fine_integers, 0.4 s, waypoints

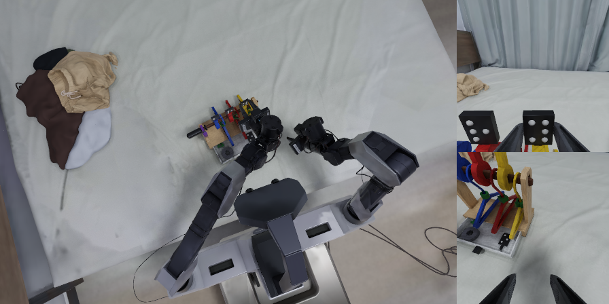R 309 -225 177, 50 21 -84, 39 -92 0, 37. L 461 -89 243, 92 12 -36, 13 -99 1, 30. Camera 173 82 1302, 14 -5 -99, -34 -94 0
30928,-22470,17683,-28552,-5756,-8335,3660,46084,-8877,24312,-25322,-1807,-17360,3020

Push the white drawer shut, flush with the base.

26747,-25402,20555,-27946,-6805,-8513,3661,43155,-9312,25036,-25534,-1665,-17208,4409
